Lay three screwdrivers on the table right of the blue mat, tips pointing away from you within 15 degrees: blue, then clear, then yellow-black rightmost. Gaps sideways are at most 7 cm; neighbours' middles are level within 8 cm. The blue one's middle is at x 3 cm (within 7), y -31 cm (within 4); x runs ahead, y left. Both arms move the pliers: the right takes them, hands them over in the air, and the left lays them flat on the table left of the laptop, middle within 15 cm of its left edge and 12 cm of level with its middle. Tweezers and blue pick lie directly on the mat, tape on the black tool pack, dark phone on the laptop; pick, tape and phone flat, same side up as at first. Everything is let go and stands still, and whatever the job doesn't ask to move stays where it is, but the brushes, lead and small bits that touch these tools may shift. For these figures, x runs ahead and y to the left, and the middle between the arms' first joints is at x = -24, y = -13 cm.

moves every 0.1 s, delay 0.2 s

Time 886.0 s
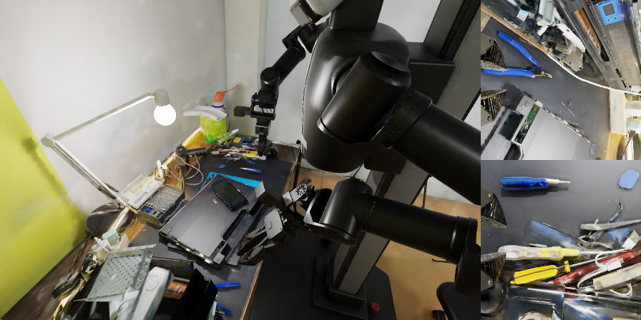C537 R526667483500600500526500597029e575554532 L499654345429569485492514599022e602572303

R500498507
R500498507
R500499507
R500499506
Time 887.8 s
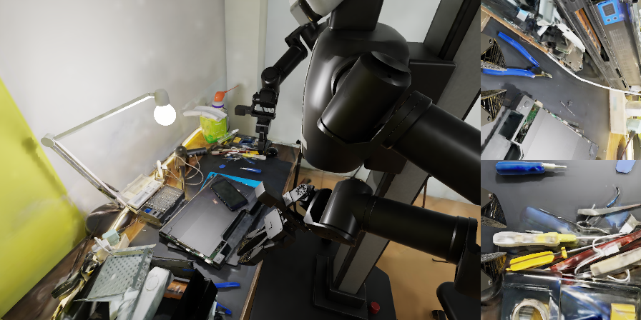C537 R525669488499600500527500596029e577554532 L499654345429569485492514599022e602572303

R503507499
R502507499
R503508498
R502508498
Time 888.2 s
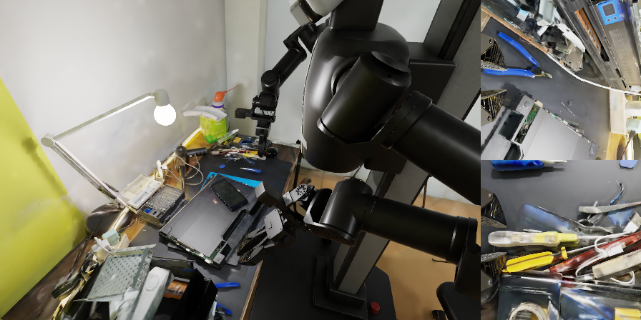C537 R526673488499600500527500596029e576555532 L499654345429569485492514599022e602572303

R502508498
R502507499
R503505499
R503503499
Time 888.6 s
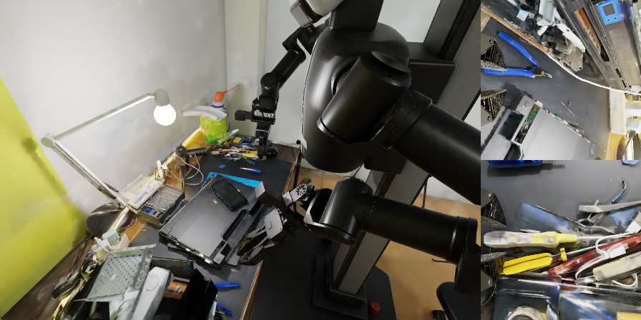C537 R526675487499600500527500596029e575556531 L499654345429569485492514599022e602572303

R502502498
R502502499
R502502499
R502502499
R503501498
R503501498
R502501499
hold
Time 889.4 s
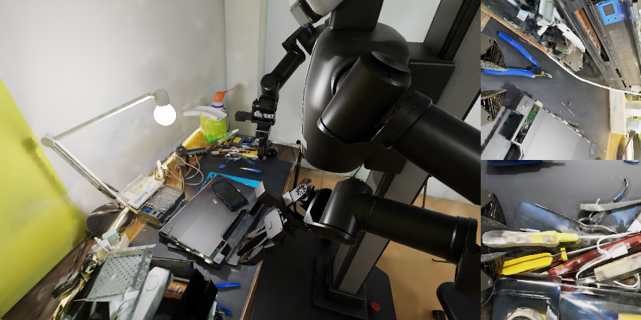C537 R526676487499600500527500596029e575557531 L499654345429569485492514599022e602572303

hold
hold
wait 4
R500500500500500500470
R500500500500500500470
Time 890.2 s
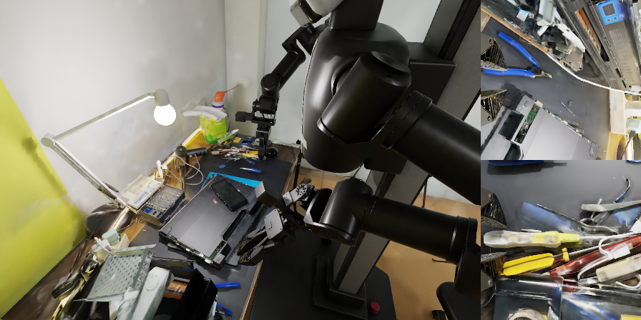C537 R526676487500600500527500596029e575557531 L499654345429569485492514599022e602572303

R500500500500500500479
R500500500500500500480
R500500500500500500480
hold
R503498498
R505495496
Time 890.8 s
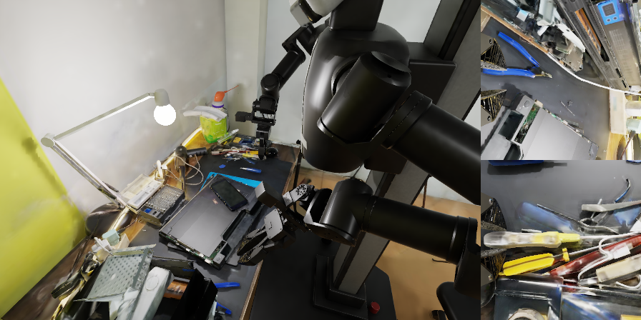C537 R526676487500600500527500596021e575557531 L499654345429569485492514599022e602572303

R504496498
R502498500
hold
hold
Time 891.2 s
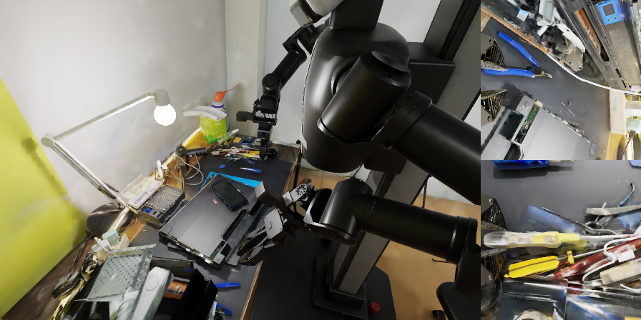C537 R527675486500600500526500596021e575556532 L499654345429569485492514599022e602572303

hold
hold
hold
hold
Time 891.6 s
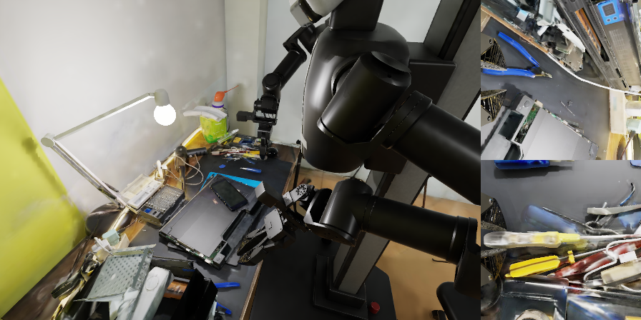C537 R528675486500600500526500596021e576556532 L499654345429569485492514599022e602572303

hold
hold
R512498492
R525497485
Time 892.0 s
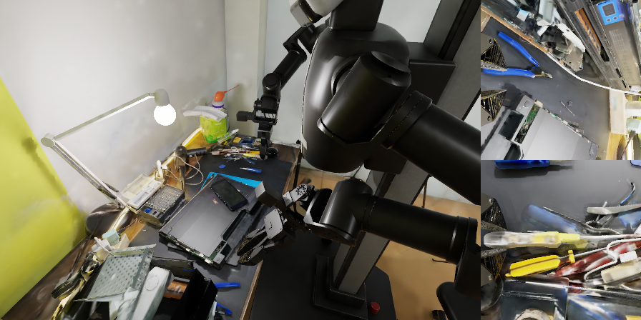C537 R528675486500600500527500596021e577556532 L499654345429569485492514599022e602572303

R526499485
R515499481500501499490
R506498478
R506498473
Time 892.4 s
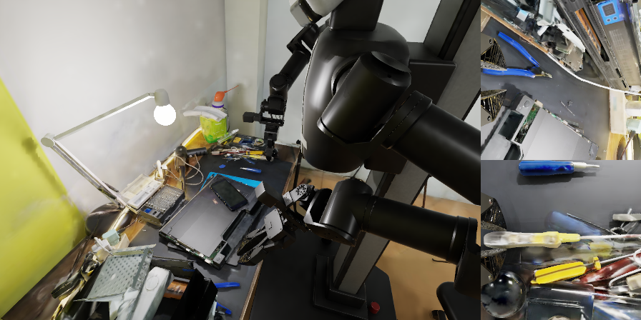C537 R534674482500600501528500596021e579556532 L499654345429569485492514599022e602572303

R506499479
R504500483
R502503487
R500504490
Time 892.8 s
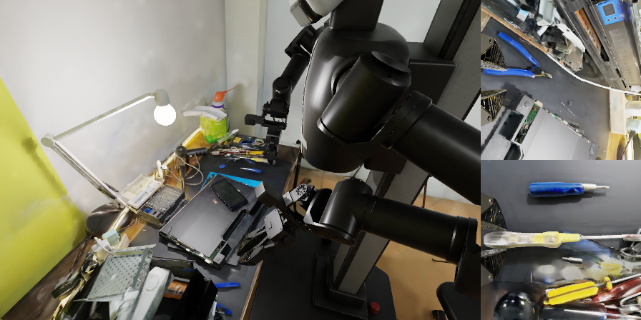C537 R536673473500600501529499596021e577559531 L499654345429569485492514599022e602572303

R500505492e498508497
R500505494500501500490e499508497
R499504494
R498503494
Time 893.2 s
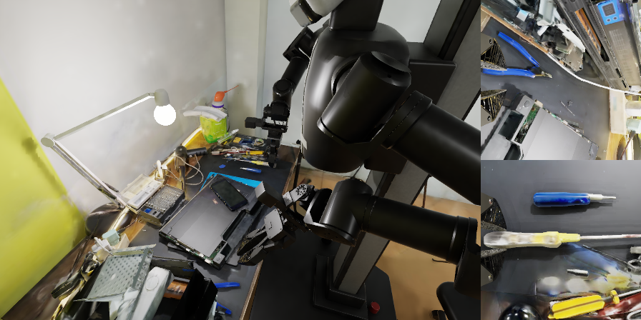C537 R537675470500600500529500596021e575562530 L499654345429569485492514599022e602572303

R498503494
R498503496
R498502498
hold
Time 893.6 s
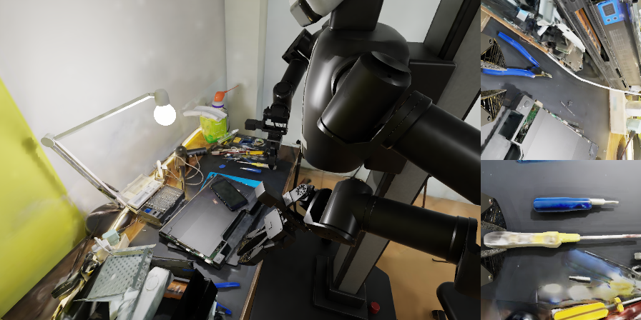C537 R536676468500600500529500596021e575563530 L499654345429569485492514599022e602572303

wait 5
R500500500500500500514
R500500500500500500510
R500500499500500500508
hold
